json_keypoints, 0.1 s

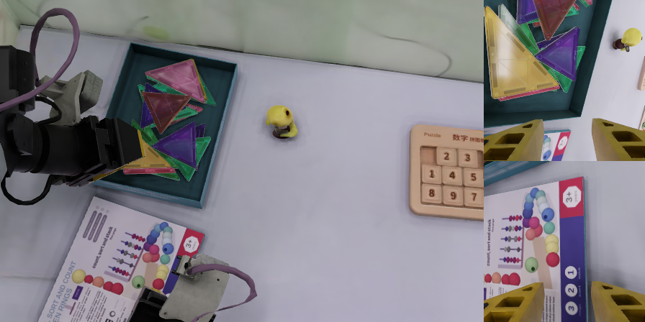R 145 96 55, 55 17 -82, -20 -92 -33, 33. L 319 175 93, 29 -60 -74, 19 -73 66, 34. Camera 56 -2 817, 35 4 -94, 11 -99 0
{"right": {"points": [79.1, 75.3, 152.9, 150.2, 120.8, 63.6, 139.6, 71.6, 46.0]}, "left": {"points": [284.7, 247.4, 182.0, 324.1, 155.3, 110.6, 314.0, 194.6, 74.9]}}

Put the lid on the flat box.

{"right": {"points": [79.1, 75.3, 152.9, 150.3, 121.2, 63.7, 139.5, 71.2, 45.8]}, "left": {"points": [243.5, 263.0, 183.6, 279.0, 175.2, 105.0, 274.0, 218.7, 72.9]}}
